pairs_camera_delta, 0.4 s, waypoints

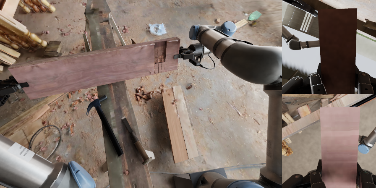R 184 -222 802, -96 25 -16, 28 58 -76, 47. L -539 -58 667, 96 -19 20, -27 -59 76, 45. Camera 699, 6 -46 -89

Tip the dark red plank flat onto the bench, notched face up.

R: position x=-3 y=+12 z=+19 rotation rx=-32.6 ry=+7.6 rz=-6.1 grip=-40 | L: position x=-2 y=+14 z=+19 rotation rx=-33.1 ry=+7.6 rz=-6.4 grip=-40
